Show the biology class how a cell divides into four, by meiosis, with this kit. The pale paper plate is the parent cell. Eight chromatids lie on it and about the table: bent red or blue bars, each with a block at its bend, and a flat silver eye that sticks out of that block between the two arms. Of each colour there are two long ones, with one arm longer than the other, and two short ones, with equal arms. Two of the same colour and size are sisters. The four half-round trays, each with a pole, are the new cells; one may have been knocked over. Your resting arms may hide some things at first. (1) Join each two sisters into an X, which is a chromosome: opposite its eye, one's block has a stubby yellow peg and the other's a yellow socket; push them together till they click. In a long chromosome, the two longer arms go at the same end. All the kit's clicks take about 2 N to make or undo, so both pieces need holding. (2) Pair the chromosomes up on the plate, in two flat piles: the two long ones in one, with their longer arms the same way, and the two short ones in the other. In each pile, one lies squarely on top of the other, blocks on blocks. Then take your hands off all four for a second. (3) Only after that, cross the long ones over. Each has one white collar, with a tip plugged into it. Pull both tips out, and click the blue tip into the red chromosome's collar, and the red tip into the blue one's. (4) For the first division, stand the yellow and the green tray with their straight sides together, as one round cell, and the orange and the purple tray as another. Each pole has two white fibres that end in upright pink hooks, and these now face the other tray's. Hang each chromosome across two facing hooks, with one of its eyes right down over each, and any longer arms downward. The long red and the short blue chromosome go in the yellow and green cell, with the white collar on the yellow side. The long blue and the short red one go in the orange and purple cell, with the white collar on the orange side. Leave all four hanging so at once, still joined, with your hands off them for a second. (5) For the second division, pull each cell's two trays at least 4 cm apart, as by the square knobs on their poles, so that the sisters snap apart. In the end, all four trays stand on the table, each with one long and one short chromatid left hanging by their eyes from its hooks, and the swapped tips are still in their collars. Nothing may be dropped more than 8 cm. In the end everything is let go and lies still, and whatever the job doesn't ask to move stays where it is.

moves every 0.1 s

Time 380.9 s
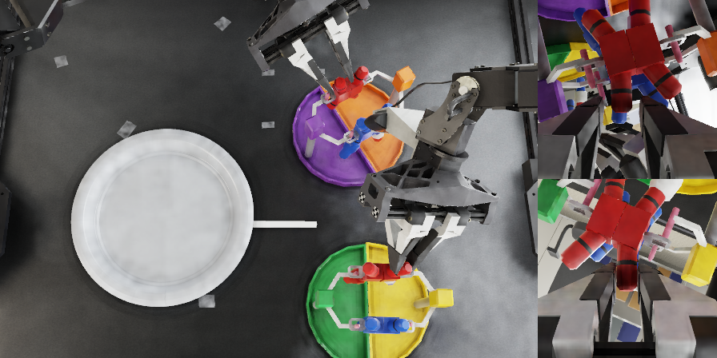C573 R539666271478565428592538507014 L524670330552562441585472545024

R502506499 L490495514
R503508499 L486493522504501499500
R503509499 L484489528508502498500
R503510499 L485487525514504497500
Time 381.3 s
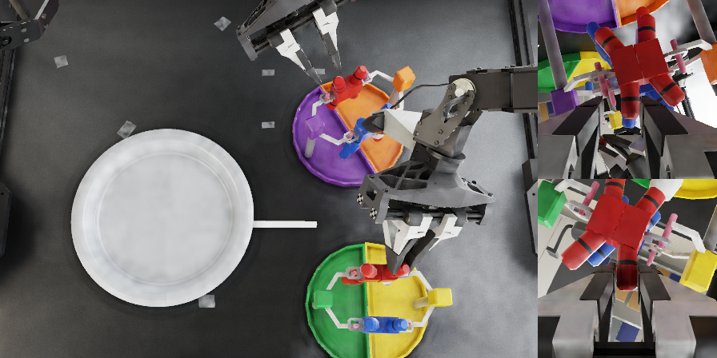C573 R539667271478565428592539507014 L520671335549565442587471541024

R504511499 L488481520519505495500
R504508499 L491475510522506493500
R504506499 L490476504523507494500
R504504499 L490478496523507494500
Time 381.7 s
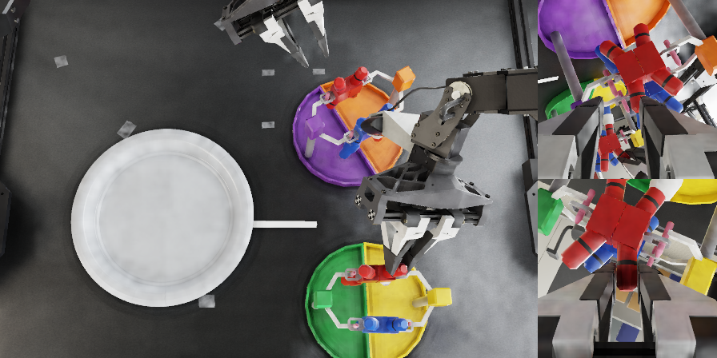C573 R538669271478565428592539507014 L516668339549575455587459526024

R505504498 L492481489522508494500
R504503499 L492484488522508494500
R505503499 L492486489523507495500
R504503499 L491488489523507495500
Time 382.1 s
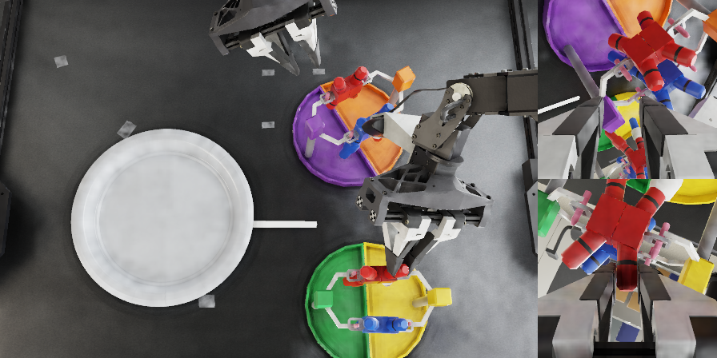C573 R539670271478565427592538507014 L513666334549582470587450506024

R503501499 L491488489523508494500
L491490489522508494500
L491491491522507494500
L491491490523507495500
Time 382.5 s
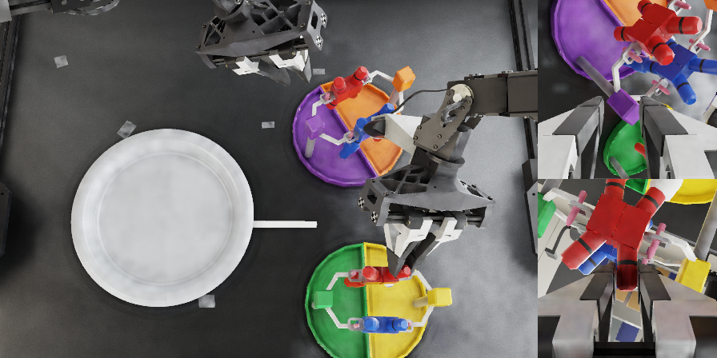C573 R540670271479565427592538507014 L510665330551585486583447485024

L491492491523507495500
L492492489523508494500
L492493491523508494500
L492493491523509494500
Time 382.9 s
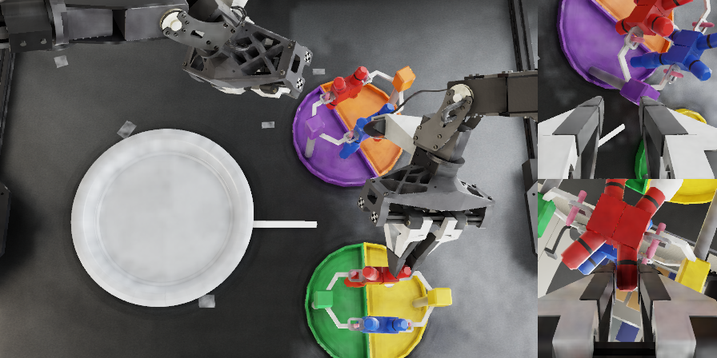C573 R540670271479565427592538507014 L506664326555583502578449464024

L492494490523508495500
L492495491523508495500
L493496490523508495500
L494496492522508494500
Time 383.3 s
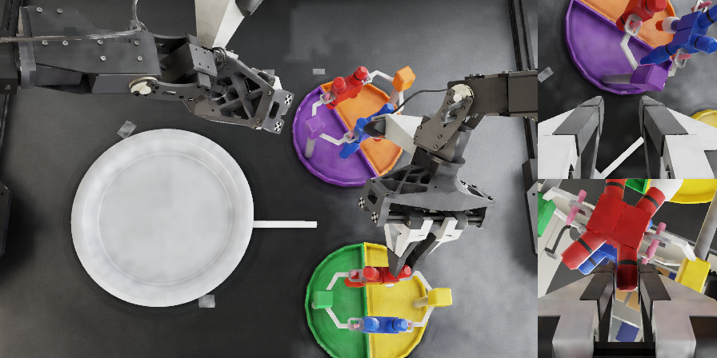C573 R540670271479565427592538507014 L503665322560578518572457446024

L494497492522509494500
L495498493520508495500
L496498493518508496500
L497498494517508497500
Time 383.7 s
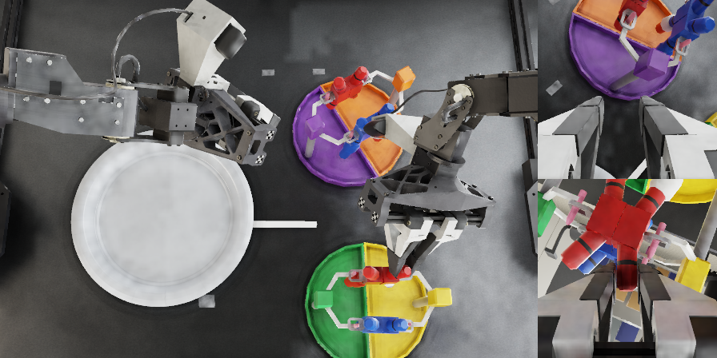C573 R540670271479565427592538507014 L501666319565571528566466434024

L498499494516508497500
L498499495515507497500
L498500494515508498500
L498501494516508498500
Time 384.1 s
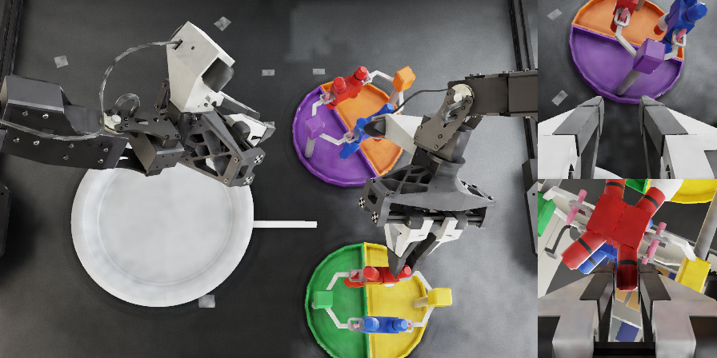C573 R540670271479565427592538507014 L500666317569564534561474426024

L498501494516507498500
L497504494517508498500
L498504494517507498500
L499504496514506499500
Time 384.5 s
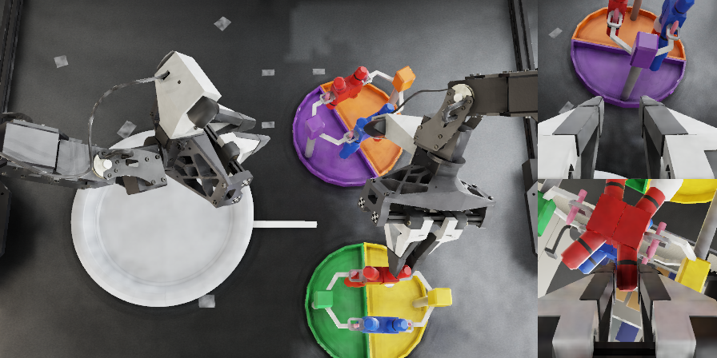C573 R540670271479565427592538507014 L498667315574555540556484418024

L499507496513506499500
L499509497513505499500
L498510496513505499500
L499509496512505499500
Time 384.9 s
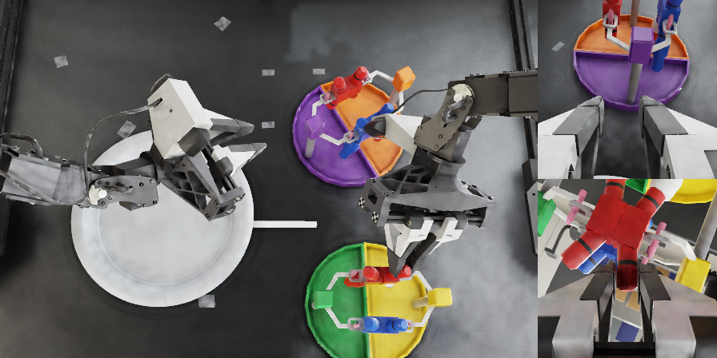C573 R540670271479565427592538507014 L498669313577548543551494414024

L500506497508504500500
L500505500505502501500
L501504500
L501504500
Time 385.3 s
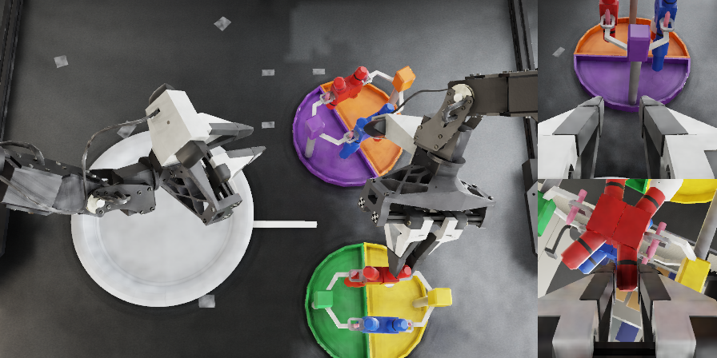C573 R540670271479565427592538507014 L497669313578546543550497413024

L500504500
L500504500
L501503500
L500502500
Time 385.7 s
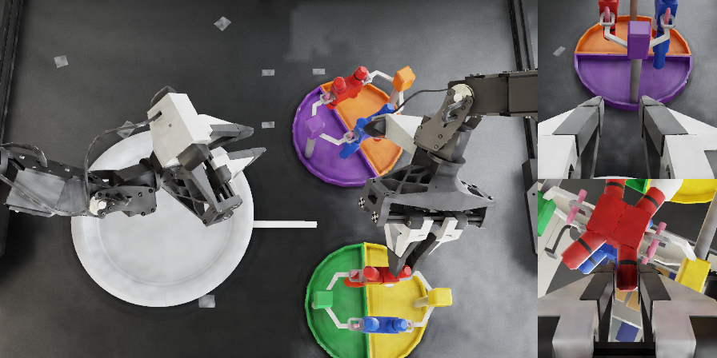C573 R540670271479565427592538507014 L497670313577546543549499413024

hold
hold
hold
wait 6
R499500500500499500514 L501498497500501500514
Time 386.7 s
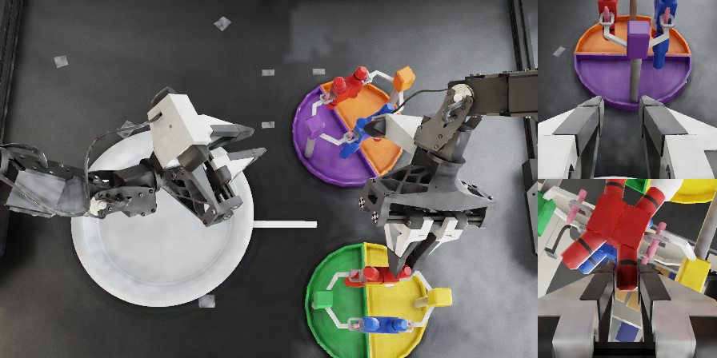C573 R540670271479565427592538507014 L497670313578546543549499413027

R500500500500499500511 L501497494500502500514
R499500501500500500508 L502495491500503500508
R498500501 L504492490500503499500
R499497509 L504490487500504499500
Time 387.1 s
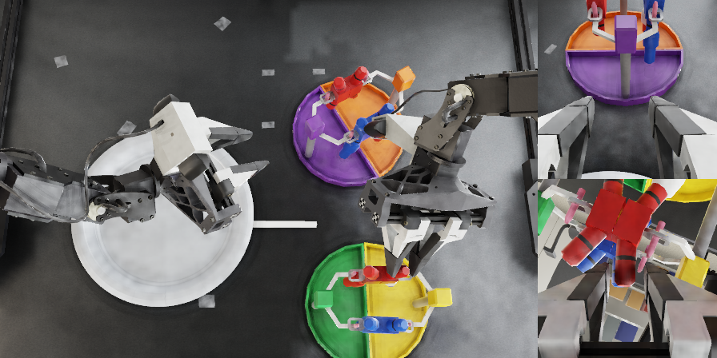C573 R540670271479565427592538508023 L498670310578547541546500411038

R501495517 L505488486499505498500
R501491524503497501514 L508485481499506498500
R501490527505494502514 L508486479500506498500
R503488518508489503508 L510485475500507498500
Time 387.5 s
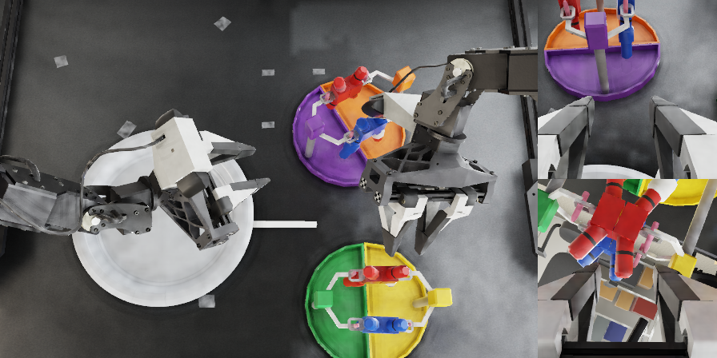C573 R541667277483567428591538514036 L499669303580548535540500408038

R503488511511486504500 L511485473499508498500
R503487504513483506500 L512485471499508497500
R503485499513482506500 L512486471499508497500
R503486494513482507500 L512488470499509497500
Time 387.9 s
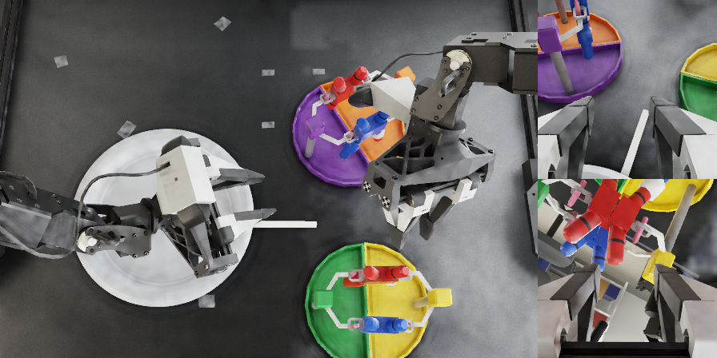C573 R542663279492576436584539536036 L501668294584548527531500405038

R504488493513482507500 L513489470499509497500
R505490491513482507500 L512492470499508498500
R505491491513482506500 L512494470499508498500
R505493490513482506500 L512496470499508499500
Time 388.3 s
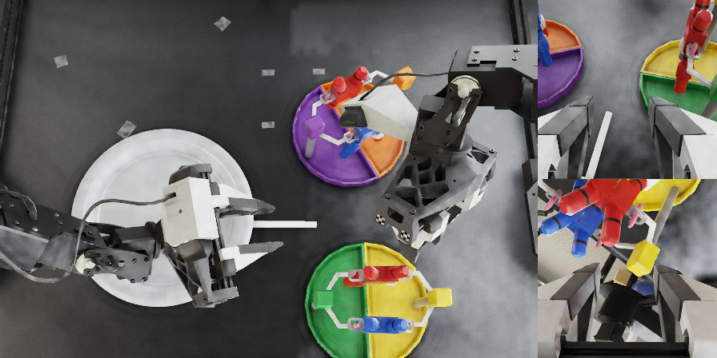C573 R544661276501585447572537559036 L504666283587547518521499402038

R505494490513482507500 L512497471499509499500
R505495490513482507500 L512497473499508499500
R505495490513482507500 L511498475499507498500
R504496491513483507500 L510498478499506498500
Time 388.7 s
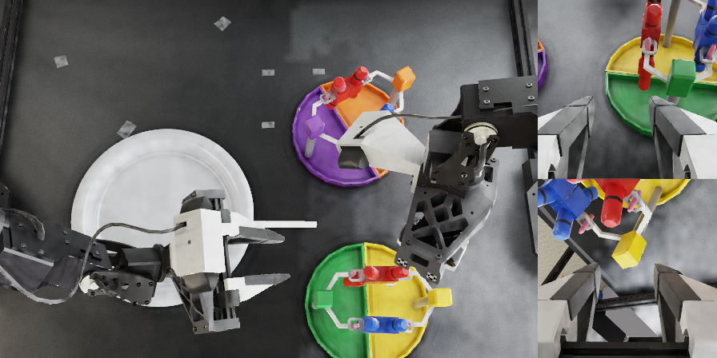C573 R547661272506592460554530578036 L506668275588547510511499401038

R503496491513483508500 L509498480500505498500
R503497490512482508500 L509498483500505499500
R503498490512482508500 L509498484499504499500
R503500490512483507500 L508499486499504499500
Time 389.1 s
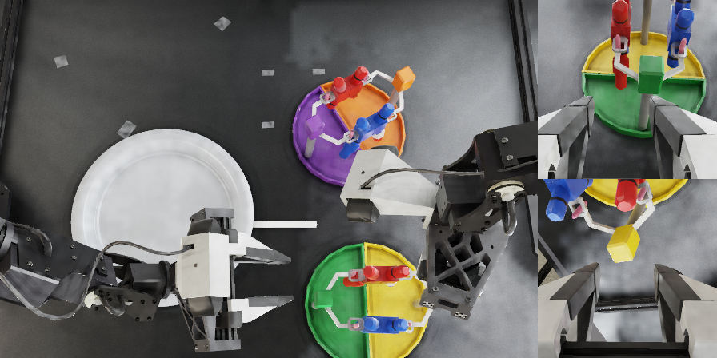C573 R550661269507597475533521592036 L508669269588547505506499400038

R503501491513483507500 L507499487499504498500
R502502491512484507500 L507498489499503498500
R502503493510486506500 L507497490499502498500
R502503495508488505500 L507497492499502499500
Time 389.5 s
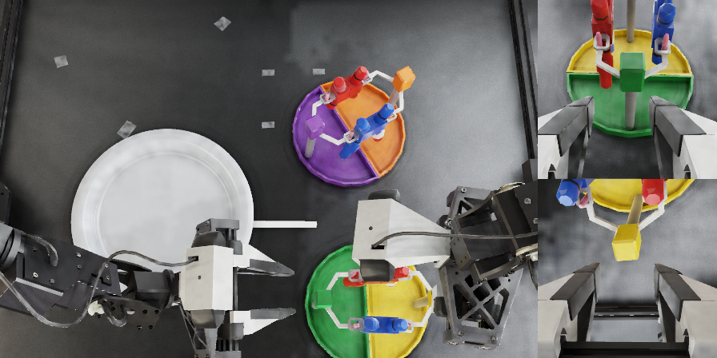C573 R551662266504599489514511598036 L508670266588547501502499400038

R502504497508490504500 L506496494
R502506497508490504500 L506497495
R503507496508489504500 L506497495499501498500
R502506498506492503500 L505496495
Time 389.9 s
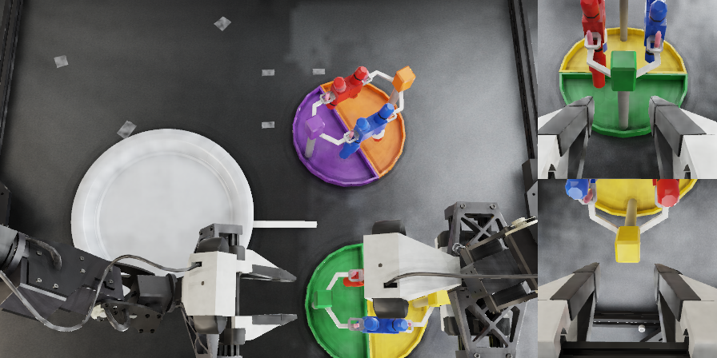C573 R551663264500600498501502600036 L509671264588547500500499400038

R501503500504496502500 L505495497
R500502502 L505494499
R500502502 L505494499
R500502502 L505494499
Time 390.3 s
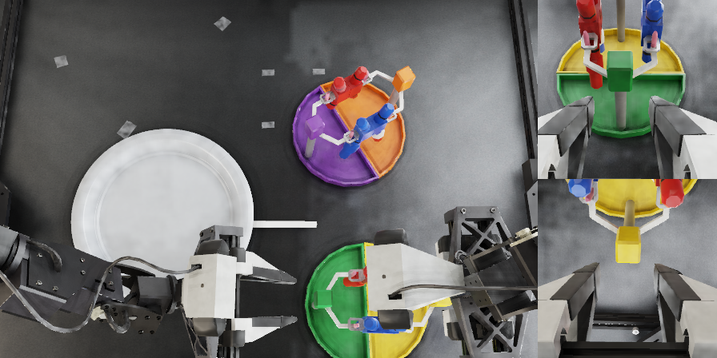C573 R551664264499600500498500600036 L509671264588547499500499400038

R500502501 L505494500
L503495500
L502496500
L501498499
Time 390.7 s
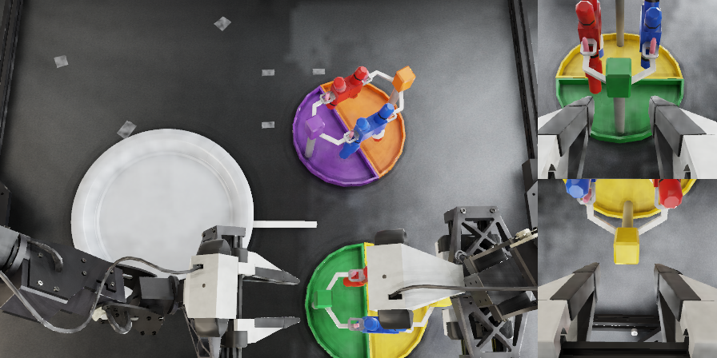C573 R551664264499600500498500600036 L510670263589546499500499400038

L501498500
hold
hold
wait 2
R501507500 L505503501
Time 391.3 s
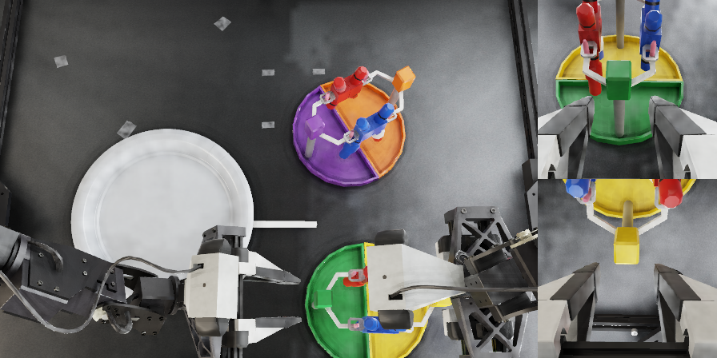C573 R552665264499600500498500600036 L510670263589546499500498400038

R500513500 L511506501500501501500
R500517500 L514509502
R500518499500501499500 L515510505
R500513499 L510507506
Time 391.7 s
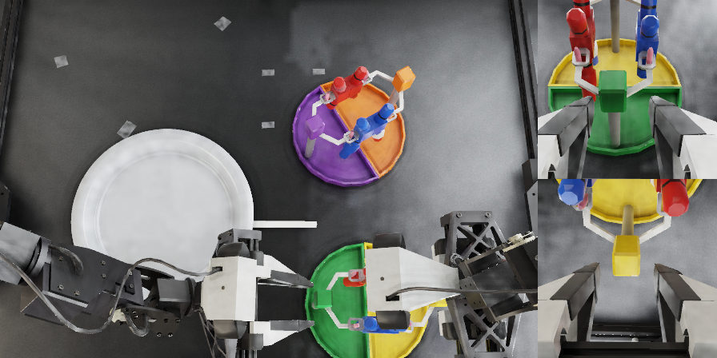C573 R552669264499600500499500600036 L514672263589546498499498400038

R500510499 L509507505
R500509499 L509507504
R500509500 L509506504
R500508500 L509505505
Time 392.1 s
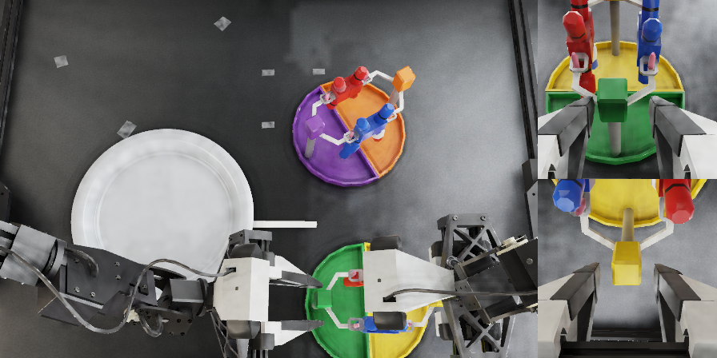C573 R552672264499600500499500600036 L517674262589546498499498400038

R501508499 L508505505
R500506499 L506504505
R500506499 L505504505
R500506500 L506503505
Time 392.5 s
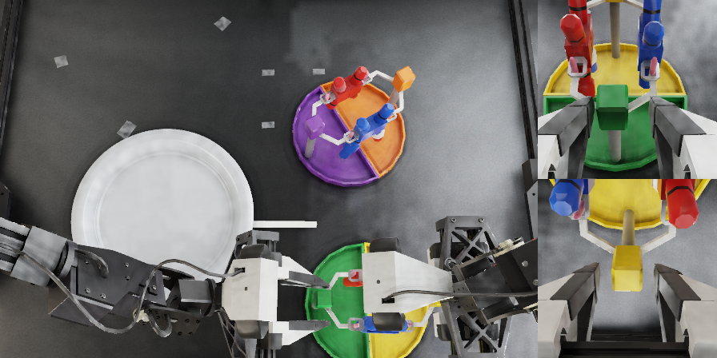C573 R552674264499600500499500600036 L519675262589546498499498400038

R501505500501500499496 L504503504501500501495
R500503500 L502503505501500501495
R500502500 L501502505
L501502506
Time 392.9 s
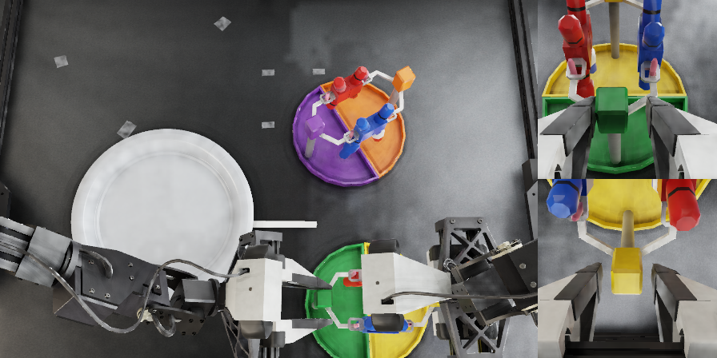C573 R552675264499600501499499600033 L520675262588547498498498400033

L501501505
L501501505
R500501500500500499491 L500501504500499500492
R500500499500500500491 L500500502500499500492
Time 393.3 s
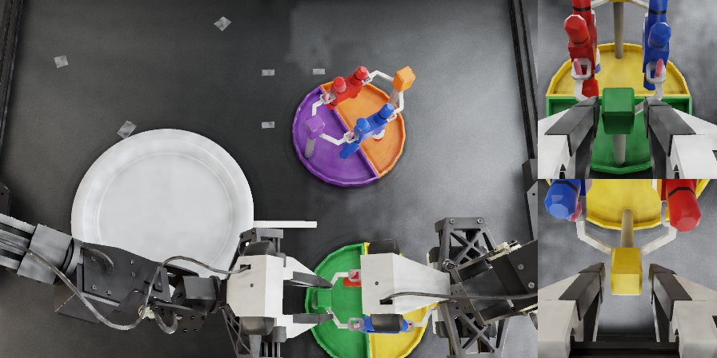C573 R552675264500600501499499600028 L520675264588547498499498400028

R499500499499500500495 L500501501500500500495
L500500500
hold
hold
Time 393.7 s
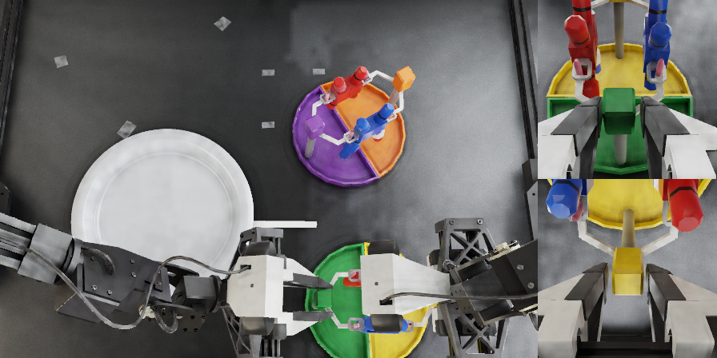C573 R552675264500600501499499600025 L520675264588547498498499400025

R499499500500500500475 L499500500500500500475
R500499500500500500475 L500500501500500500475
R500500500500500500481 L500500500500500500481
R499499501500500500481 L499500500500500500481
R499499500500500500481 L499501499500500500481
hold
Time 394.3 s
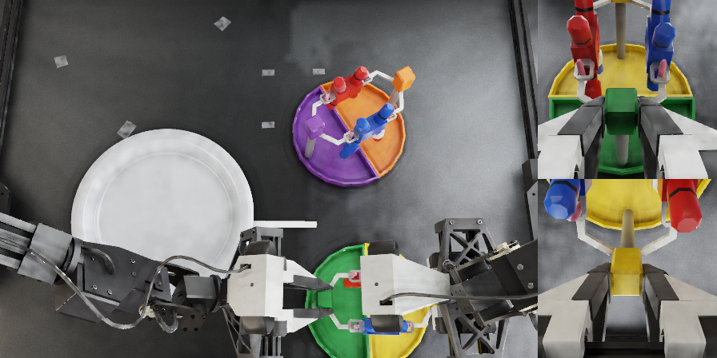C573 R552675264500600501499499600020 L520675264588547498499499400020

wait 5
R501500500 L498501499
R503500500 L497500499
R504500500 L495501499
R505500500 L495500499
